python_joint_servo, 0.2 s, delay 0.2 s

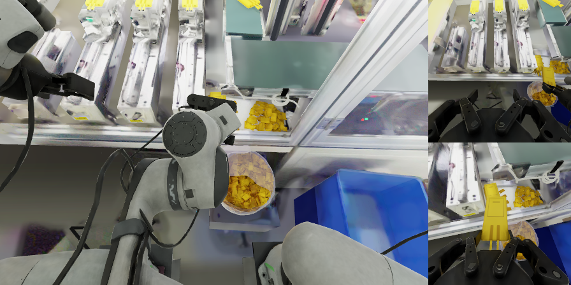R joints -30 -61 88 -158 65 146 15, 378 -16 158, 49 -15 -86, -25 -97 3, 68. L joints 4 -63 5 -162 3 126 8, 349 290 381, 46 1 -89, -3 -100 -3, 88. Camera 49 0 719, 48 -3 -88, -2 -100 2
right.servo_j([-0.527, -1.057, 1.528, -2.750, 1.138, 2.549, 0.269])
right.gripper.move(0.068)
left.servo_j([0.069, -1.097, 0.091, -2.820, 0.046, 2.200, 0.135])
left.gripper.move(0.088)

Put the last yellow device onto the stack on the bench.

right.servo_j([-0.796, -0.865, 1.731, -2.691, 1.459, 2.817, -0.175])
right.gripper.move(0.055)
